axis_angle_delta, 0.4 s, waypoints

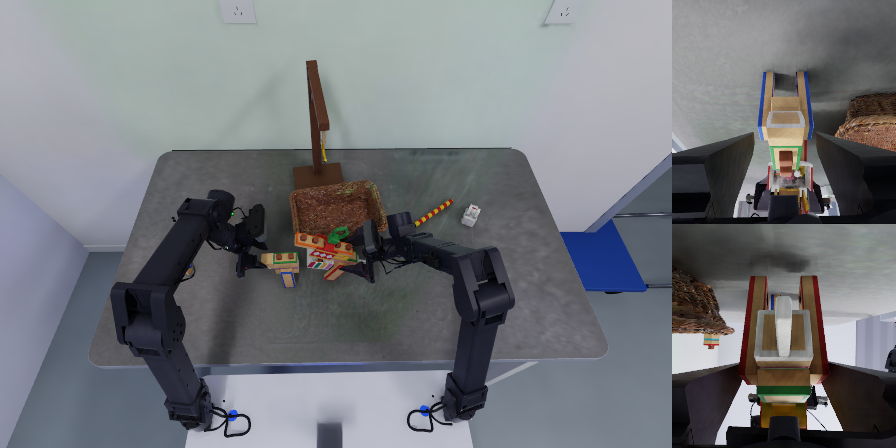R 368 -41 98, -1 95 -32, -100 -2 -3, 63. L 353 165 138, 2 -53 -85, 100 3 0, 49. Camera -92 -8 955, 56 -2 -83, -3 -100 1

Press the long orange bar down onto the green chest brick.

right position: -0.6 0.1 0.1; rotation: 0.42 0.80 0.43 2.4; gripper: 2.2
left position: 0.1 -0.6 -1.3; rotation: 0.44 0.41 0.80 0.5; gripper: 5.0
